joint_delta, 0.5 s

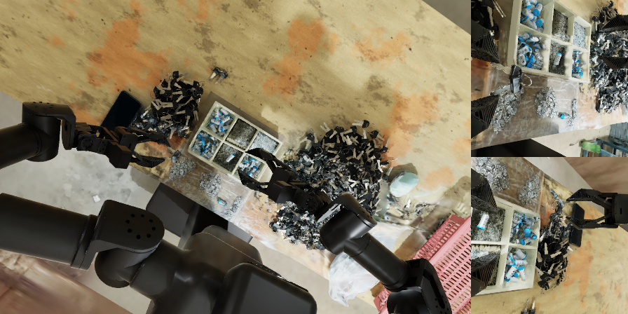R joints -42 -51 80 -136 -32 34 22, 186 77 117, -14 79 -60, 99 17 0, 55. L joints -27 108 -100 -114 14 -39 -13, 81 289 81, 11 -74 -67, -99 -13 -2, 44. Camera 350 209 1069, -17 -11 -98, 52 -85 0

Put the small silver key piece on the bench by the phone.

R500500500500500500500501 L513498439630468384552456
